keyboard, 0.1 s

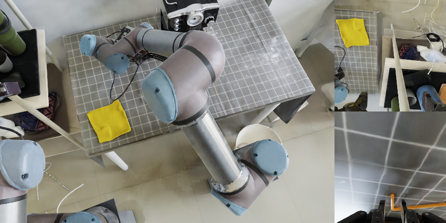R -96 986 654, 62 70 34, -48 0 88, 28. L -431 585 265, -17 88 45, -94 -1 -33, 87. Camera 1743, 0 93 36, 100 0 0

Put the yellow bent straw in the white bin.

R> x1
